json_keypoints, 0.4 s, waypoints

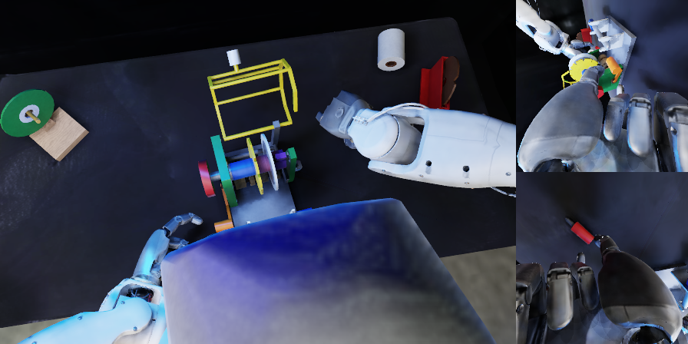R 452 -191 46, 20 -32 -93, -89 -45 -3, 37, tips -50 -71 202, -47 -120 202, -26 -75 100, -5 -78 94, 13 -85 83. L 256 135 76, 27 -85 -44, 65 50 -57, 46, tips -47 69 198, -48 126 199, -25 76 99, -4 78 94, 15 84 84. Camera 175 37 814, 25 -3 -97, -13 -99 0
{"right": {"points": [428.8, -152.5, 157.0, 477.7, -178.2, 46.7, 427.1, -203.8, 44.9], "thumb": [-49.7, -71.2, 202.1], "index": [-47.4, -119.6, 202.2], "middle": [-25.7, -75.4, 100.1], "ring": [-4.7, -78.0, 93.8], "little": [13.4, -84.8, 83.3]}, "left": {"points": [223.2, 237.6, 129.1, 276.9, 151.7, 56.8, 234.3, 118.5, 94.6], "thumb": [-47.5, 69.5, 198.1], "index": [-47.7, 126.3, 199.5], "middle": [-24.6, 76.4, 99.2], "ring": [-4.3, 78.5, 94.1], "little": [14.8, 84.1, 84.0]}}

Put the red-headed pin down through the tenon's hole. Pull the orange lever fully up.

{"right": {"points": [436.8, -162.9, 129.2, 485.4, -188.5, 18.9, 435.8, -214.0, 17.1]}, "left": {"points": [232.8, 206.5, 114.3, 286.4, 120.5, 42.3, 244.2, 87.7, 79.6]}}
